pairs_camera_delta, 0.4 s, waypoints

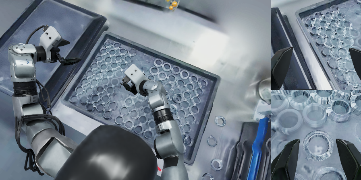R -28 -41 714, -58 -26 77, 67 -69 27, 48. L -230 -143 626, 65 -23 72, 58 76 -28, 82. Camera 710, 0 -33 -94

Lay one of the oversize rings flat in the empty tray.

R: position x=+22 y=-13 z=-39 rotation rx=-3.1 ry=-1.2 rz=+4.4 grip=+13
